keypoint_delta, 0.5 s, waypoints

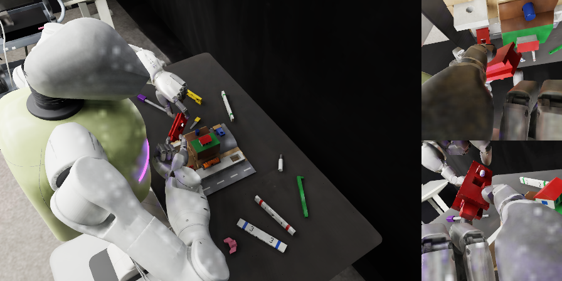R -122 846 658, 13 -30 94, 89 -39 -25, 24, tips -41 -76 199, -38 -107 197, -20 -74 103, 1 -77 96, 20 -84 87. L -106 826 735, 36 88 -30, 83 -45 -34, 38, tips -48 69 201, -45 116 201, -20 74 102, 0 76 96, 18 82 86. Camera 1023, 0 80 60, 100 0 0

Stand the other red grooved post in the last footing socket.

R500500500521491494479510505 L490476508503498500496502503t500500500i500500500
